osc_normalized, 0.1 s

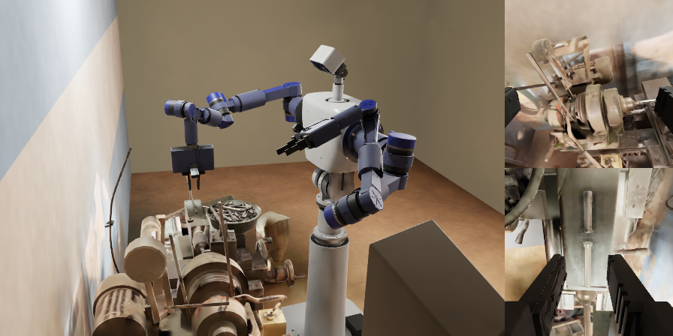R 555 -28 285, -1 0 -100, 99 -11 -1, 24. L 384 399 533, 92 0 -38, -12 -95 -29, 82. Camera 947 1680 990, -32 -88 -34, -94 34 0

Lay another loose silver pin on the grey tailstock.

[-0.002, -0.017, 0.012, 0.000, 0.000, 0.000, 0.42, 0.000, 0.000, 0.000, 0.000, 0.000, 0.000, -0.99]
